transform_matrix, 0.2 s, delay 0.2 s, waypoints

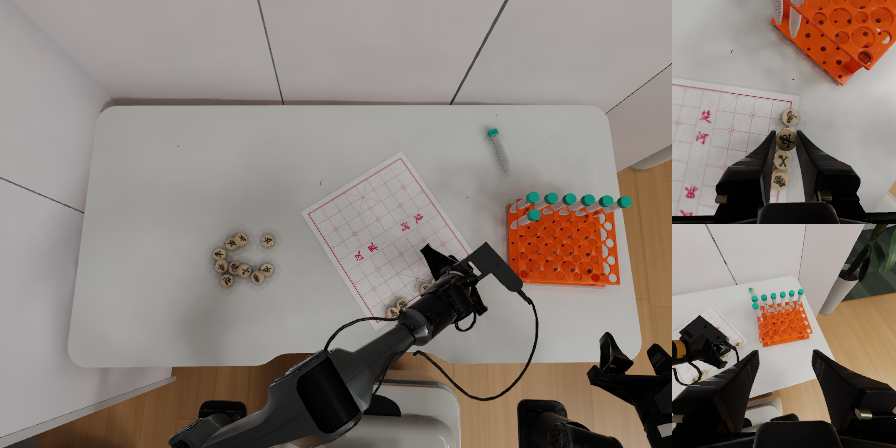R 164 -351 273, 72 -17 -67, -24 -97 -2, 67. L 304 -159 51, 29 -33 -90, -77 -64 -1, 25. Camera 210 92 938, 22 0 -98, -1 -100 0
right matrix: 0.649 -0.245 0.721 0.164 -0.178 -0.969 -0.169 -0.351 0.740 -0.018 -0.672 0.273; gripper: 0.067
left matrix: 0.572 -0.766 0.293 0.304 -0.691 -0.643 -0.331 -0.159 0.442 -0.013 -0.897 0.051; gripper: 0.025

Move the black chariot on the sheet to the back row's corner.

right matrix: 0.657 -0.241 0.715 0.164 -0.178 -0.970 -0.163 -0.350 0.733 -0.020 -0.680 0.273; gripper: 0.068
left matrix: 0.570 -0.773 0.279 0.332 -0.698 -0.634 -0.332 -0.206 0.434 -0.005 -0.901 0.054; gripper: 0.000
